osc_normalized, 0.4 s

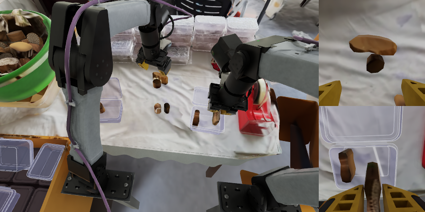R 231 -120 98, 15 8 -99, -12 -99 -10, 17. L 407 102 90, 11 -3 -99, -36 -93 -1, 65. Camera -83 7 548, 57 11 -82, 11 -99 -5

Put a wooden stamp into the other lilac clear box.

[0.000, 0.000, 0.000, 0.000, 0.000, 0.000, 1.00, -0.001, 0.001, 0.006, 0.001, -0.009, 0.000, -0.40]
